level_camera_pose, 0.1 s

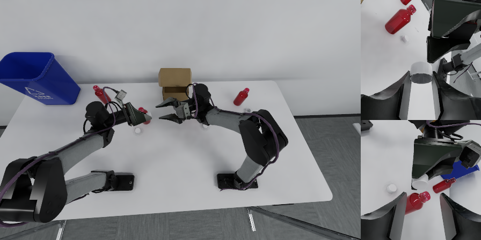R -77 507 286, -93 -1 -37, -25 -71 66, 51. L -134 529 276, 92 5 40, 29 -77 -57, 30. Camera 728, 3 90 44, 100 -3 0
R481627322407499463475429566051 L466632319592505540529423443030

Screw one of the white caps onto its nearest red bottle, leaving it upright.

R480627322407499464475430566050 L467629317593502536526428436024
